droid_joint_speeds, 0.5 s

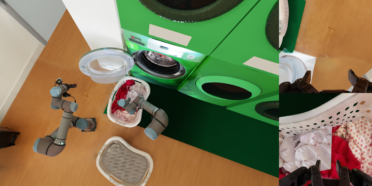R joints 136 -88 128 -131 -102 -7, 236 -64 277, 17 -13 -98, -79 58 -21, 42. L joints 73 -126 112 -103 -82 -16, 375 480 614, 47 0 -88, -2 100 -1, 87. Camera -100 -190 2087, 24 -1 -97, -3 -100 0

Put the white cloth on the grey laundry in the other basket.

[-0.04, 0.36, 0.10, -0.47, 0.00, -0.04, 0.53, 0.00, 0.00, 0.00, 0.00, 0.00, 0.00, 0.00]
